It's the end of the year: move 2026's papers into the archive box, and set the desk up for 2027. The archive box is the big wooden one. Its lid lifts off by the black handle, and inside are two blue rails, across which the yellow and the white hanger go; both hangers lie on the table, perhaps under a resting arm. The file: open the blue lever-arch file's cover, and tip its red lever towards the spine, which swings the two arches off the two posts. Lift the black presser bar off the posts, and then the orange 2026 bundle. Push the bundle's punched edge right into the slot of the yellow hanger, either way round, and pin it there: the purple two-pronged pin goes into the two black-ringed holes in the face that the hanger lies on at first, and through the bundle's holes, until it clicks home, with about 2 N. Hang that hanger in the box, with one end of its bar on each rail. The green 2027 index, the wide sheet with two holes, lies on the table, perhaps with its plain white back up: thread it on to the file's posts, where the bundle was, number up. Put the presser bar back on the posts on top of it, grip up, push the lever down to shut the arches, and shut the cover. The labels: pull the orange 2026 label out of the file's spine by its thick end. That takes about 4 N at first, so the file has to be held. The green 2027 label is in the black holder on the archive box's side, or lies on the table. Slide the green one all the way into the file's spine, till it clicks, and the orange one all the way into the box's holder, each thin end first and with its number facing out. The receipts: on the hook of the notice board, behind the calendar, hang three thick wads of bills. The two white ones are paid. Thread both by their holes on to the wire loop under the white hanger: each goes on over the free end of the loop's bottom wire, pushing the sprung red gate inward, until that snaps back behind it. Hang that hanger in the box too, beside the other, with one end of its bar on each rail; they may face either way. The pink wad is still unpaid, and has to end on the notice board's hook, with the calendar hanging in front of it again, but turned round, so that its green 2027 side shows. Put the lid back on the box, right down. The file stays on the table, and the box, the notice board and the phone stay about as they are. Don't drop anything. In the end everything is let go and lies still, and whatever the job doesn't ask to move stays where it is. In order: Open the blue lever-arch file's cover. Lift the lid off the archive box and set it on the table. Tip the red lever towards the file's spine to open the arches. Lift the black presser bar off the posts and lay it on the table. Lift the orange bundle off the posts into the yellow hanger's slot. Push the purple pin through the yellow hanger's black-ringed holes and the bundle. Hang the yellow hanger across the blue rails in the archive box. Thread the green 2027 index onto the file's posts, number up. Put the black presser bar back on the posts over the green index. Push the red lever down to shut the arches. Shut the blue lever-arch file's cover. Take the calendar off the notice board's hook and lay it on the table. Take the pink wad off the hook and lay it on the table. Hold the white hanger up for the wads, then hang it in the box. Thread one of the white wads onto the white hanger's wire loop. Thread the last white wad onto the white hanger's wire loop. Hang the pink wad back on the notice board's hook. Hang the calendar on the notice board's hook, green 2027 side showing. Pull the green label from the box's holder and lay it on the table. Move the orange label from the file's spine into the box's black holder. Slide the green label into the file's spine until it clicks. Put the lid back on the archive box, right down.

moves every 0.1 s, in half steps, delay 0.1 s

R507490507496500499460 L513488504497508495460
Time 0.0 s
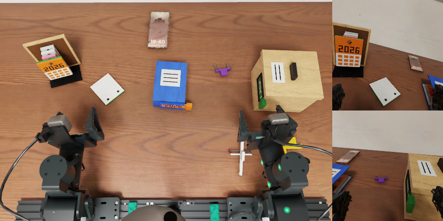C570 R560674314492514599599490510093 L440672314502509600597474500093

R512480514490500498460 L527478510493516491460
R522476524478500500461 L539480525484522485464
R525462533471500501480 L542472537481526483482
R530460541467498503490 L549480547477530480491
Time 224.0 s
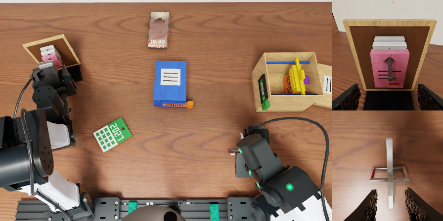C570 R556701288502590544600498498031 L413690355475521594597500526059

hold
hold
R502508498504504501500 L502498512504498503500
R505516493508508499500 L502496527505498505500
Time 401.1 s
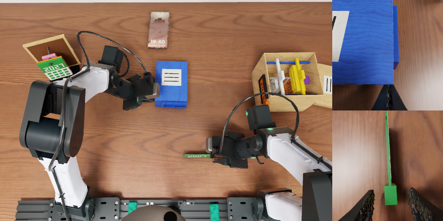C570 R534716290443583501501499600038 L489711333571570495494498400000

R502504498 L499502504
R502504498
R502504498
L498504500
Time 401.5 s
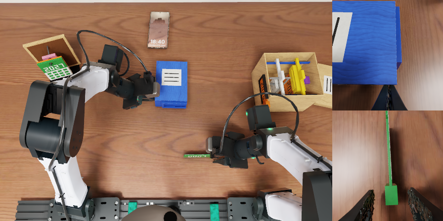C570 R534717290444583501501500600038 L489710334571570495494499400000

L500504500
hold
L500504500
L500504498
L500504498
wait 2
R502500502500500500462
R500500502500500500462
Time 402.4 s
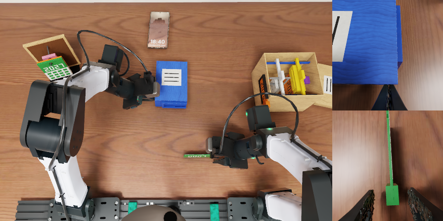C570 R534717290444583500501500600026 L489711334571571495494499400000

R500500502500500500486
R500500502500500500490
R500500502500500500490
R500500502500500500490
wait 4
R500482514504500499490 L500474498502502500500
R498464526510500500490 L500448498
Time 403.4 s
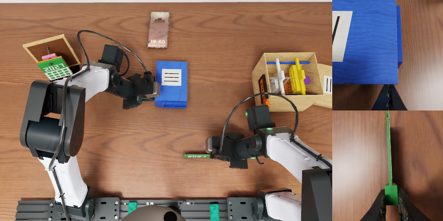C570 R534717290443582500501500600011 L489711334571571495494499400000

R501434531512500500490 L497414504
R506408527514500500490 L497384516511500498500
R509434554514500502490 L501400520515500496500
R513470583516500503490 L499436518515500496500
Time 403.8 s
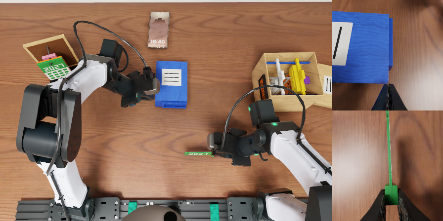C570 R534708291444583500501500600011 L489702333570571492494494400000

R516498588510500504490 L497468508509500497500
R516504588508500503490 L495478503507500497500
R515500592508500503490 L497476504507500497500
R512498589508498503490 L498478502
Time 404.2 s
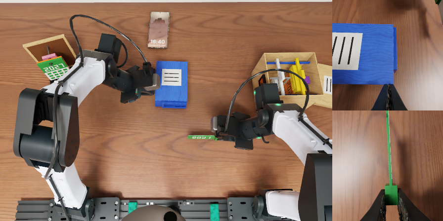C570 R538709304444583503504499600011 L489699334570571494494497400000

R514498587507500505490 L500478502507502497500
R516500590505500505490 L500482502
R513498581505500505490 L500488502
R510496577505500505490 L500494502
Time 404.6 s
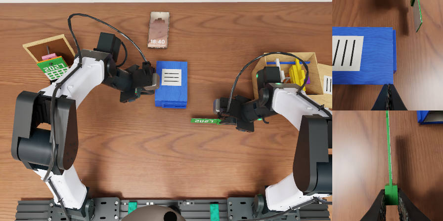C570 R541712318444583504505499600011 L489697334570571495494499400000

R509494570505500507490 L499494504
R508494564505500507490 L502496502
R505494554503500507490 L499496504
R502490539503500507490
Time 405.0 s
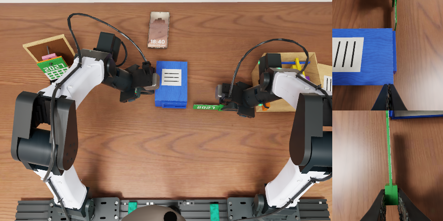C570 R543713329444583505506497600011 L489696334571571495493500400000

R496488524503498505490
R492488511503498505490
R488492500501498504490
R487494494499498504490
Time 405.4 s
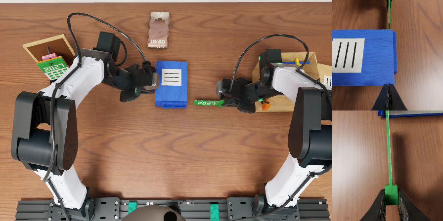C570 R544713332444583506506497600012 L489696334571570495493500400000

R488498488498500502490
R486500484
R485500483496500501490
R482496489
R479494490498500500490
R478496488
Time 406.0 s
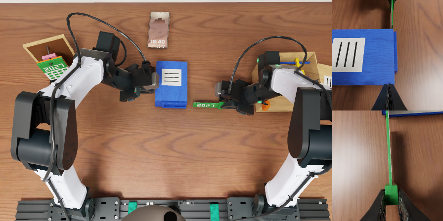C570 R543714331444583504506499600012 L489696335571570495493500400000

R482496489
R487492492
R493490495
R493490495
